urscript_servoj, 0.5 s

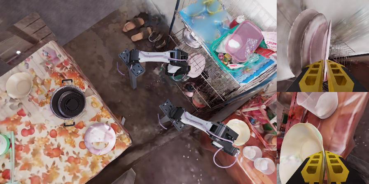R joints -71 136 53 31 -28 20, 217 -619 238, 63 -37 -69, -78 -28 -56, 4. L joints -42 170 66 67 -30 -68, 388 -12 119, 85 -10 -53, 31 -71 63, 7. Camera -256 -181 1683, 12 16 -98, 79 -61 0
servoj([-1.2406, 2.3678, 0.9306, 0.5419, -0.4906, 0.3499]) # right
rq_move(244) # right
servoj([-0.7385, 2.9728, 1.1473, 1.1756, -0.5211, -1.1901]) # left
rq_move(237) # left

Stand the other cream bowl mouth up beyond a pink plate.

rq_move(255) # right
servoj([-0.7397, 2.9732, 1.1463, 1.2035, -0.5065, -1.1938]) # left
rq_move(255) # left
